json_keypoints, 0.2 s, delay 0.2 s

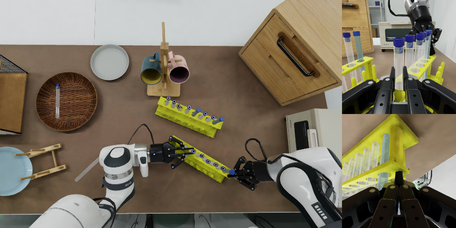R 342 -223 104, -22 62 -75, -95 -33 1, 0. L 441 -63 114, 6 -100 -5, -100 -5 -1, 15. Camera 464 36 897, 16 -3 -99, -1 -100 2
{"right": {"points": [368.2, -298.2, 194.4, 351.4, -220.2, 104.2, 332.3, -226.8, 104.3]}, "left": {"points": [434.1, 57.2, 119.6, 423.4, -63.5, 113.9, 458.0, -61.6, 114.1]}}

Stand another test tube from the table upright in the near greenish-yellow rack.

{"right": {"points": [362.9, -299.6, 183.4, 345.3, -222.8, 92.3, 326.4, -229.5, 92.5]}, "left": {"points": [429.8, 57.2, 121.1, 413.0, -63.6, 112.5, 460.0, -61.0, 112.9]}}
